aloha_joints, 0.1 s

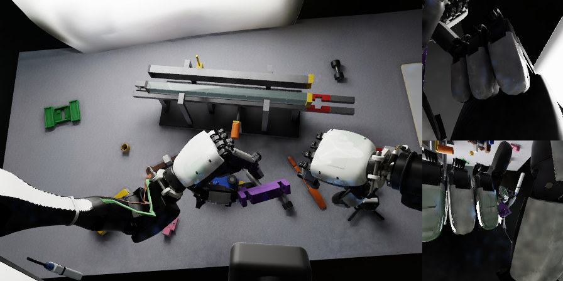R joints -35 -29 36 -68 26 3, 258 -113 143, -66 40 -64, -54 -84 4, 29, tips 48 100 69, 50 47 74, 23 76 8, 36 74 -7, 49 74 -22. L joints 60 -58 40 3 -78 38, 260 19 190, -34 -94 -7, 82 -33 46, 10, tips 27 -97 61, 26 -60 64, 13 -81 3, 28 -79 -10, 44 -78 -23. Camera 142 22 852, 28 12 -95, 7 -99 -11
[1.051, -1.004, 0.693, 0.056, -1.365, 0.659, 0.10, 0.027, -0.097, 0.061, 0.026, -0.060, 0.064, 0.013, -0.081, 0.003, 0.028, -0.079, -0.010, 0.044, -0.078, -0.023, -0.608, -0.509, 0.625, -1.194, 0.448, 0.045, 0.31, 0.048, 0.100, 0.069, 0.050, 0.047, 0.074, 0.023, 0.076, 0.008, 0.036, 0.074, -0.007, 0.049, 0.074, -0.022]

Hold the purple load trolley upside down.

[1.065, -1.038, 0.717, -0.033, -1.391, 0.539, 0.00, 0.027, -0.097, 0.061, 0.026, -0.060, 0.064, 0.013, -0.081, 0.003, 0.028, -0.079, -0.010, 0.044, -0.078, -0.023, -0.608, -0.509, 0.625, -1.194, 0.448, 0.045, 0.38, 0.048, 0.100, 0.069, 0.050, 0.048, 0.074, 0.023, 0.076, 0.008, 0.036, 0.074, -0.007, 0.049, 0.074, -0.022]
